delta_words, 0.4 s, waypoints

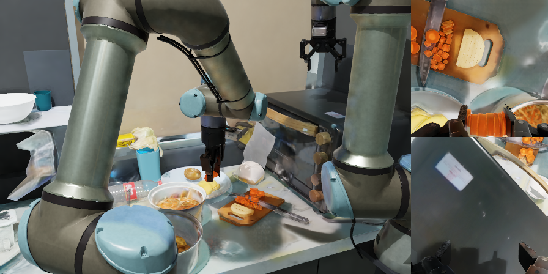R 392 204 1226, 13 98 15, -91 6 41, 82. L 24 511 1053, 0 100 0, -42 0 -91, 45. Camera 645, 0 34 94, 100 0 0

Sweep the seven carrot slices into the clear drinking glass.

R down 1 tipaway 0 L left 126 up 21 near 32 ccw 19 close 40
